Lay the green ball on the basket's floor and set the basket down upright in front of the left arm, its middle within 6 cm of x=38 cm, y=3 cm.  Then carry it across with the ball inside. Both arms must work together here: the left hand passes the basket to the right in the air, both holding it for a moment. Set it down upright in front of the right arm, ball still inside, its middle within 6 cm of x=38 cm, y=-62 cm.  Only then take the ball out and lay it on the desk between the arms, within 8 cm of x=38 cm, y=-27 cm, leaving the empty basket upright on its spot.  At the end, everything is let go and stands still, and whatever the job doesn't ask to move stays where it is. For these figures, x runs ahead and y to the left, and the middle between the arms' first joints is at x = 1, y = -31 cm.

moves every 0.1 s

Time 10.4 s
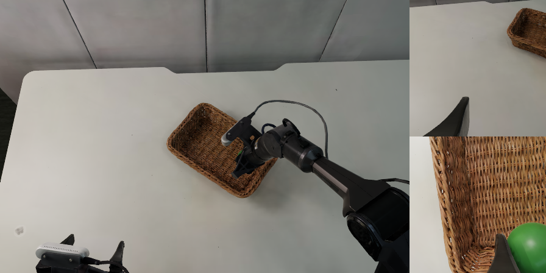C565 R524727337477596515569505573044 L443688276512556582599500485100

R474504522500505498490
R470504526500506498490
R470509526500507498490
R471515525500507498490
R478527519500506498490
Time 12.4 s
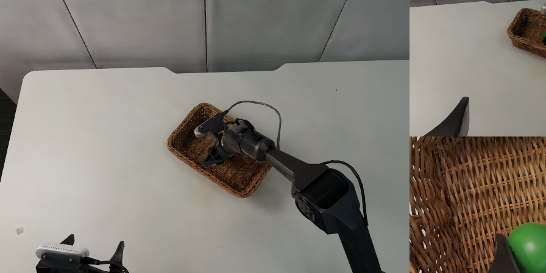C565 R509747350484597518578501563046 L443688276512556582599500485100

R499505501501500501519
R500504501501500500514
R500503500
R500503499
hold
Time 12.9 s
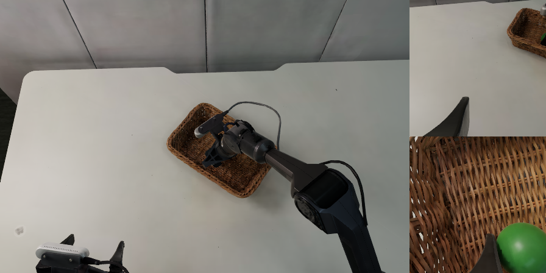C565 R509748350484597519578500563062 L443688276512556582599500485100

hold
hold
hold
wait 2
R502488498 L501501504499500498460
R504478495 L502503508498499497460
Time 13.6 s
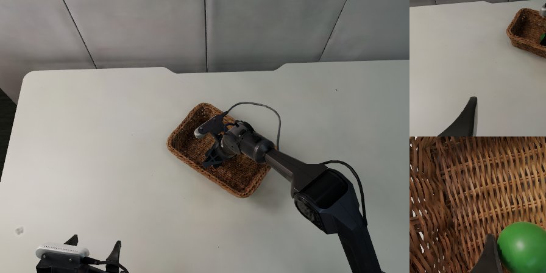C565 R509748349484597519578500563062 L443688276513556582599499485076

R513467493500501501500 L504505516496498494472
R520460493500503502500 L506508523495497492491
R524462493500503502500 L507508524495497492500
R531469495500505503500 L508509527495495491500
R538475495500506503500 L510510530494494490500
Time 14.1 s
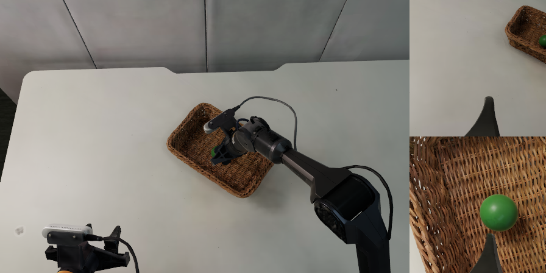C565 R517734347483596521580501560062 L445691284515561578599489490058

R542478496500506504500 L511512532493494489500
R529483500501505504500 L509508523495495491500
R528482499502505504500 L510509522495494492500
R531481497503506505500 L512511524494493491500
R536478495503506505500 L514513529493491491500
